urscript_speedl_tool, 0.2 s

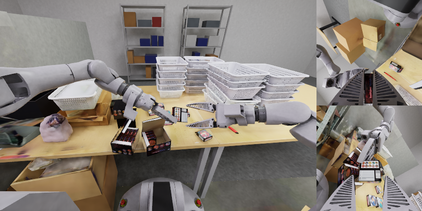R 143 336 477, -86 31 41, 7 -71 70, 83. L 67 350 459, 85 50 -17, -23 64 73, 22. Base. Camera 581, 0 51 86, 100 -1 0

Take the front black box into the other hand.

speedl(in_tool([-0.003, -0.004, 0.030, 0.00, 0.00, 0.00]), a=5) # right
rq_move(75) # right
speedl(in_tool([0.000, 0.000, 0.000, 0.00, 0.00, 0.00]), a=5) # left
rq_move(217) # left
set_base([0.000, 0.000, 0.00])
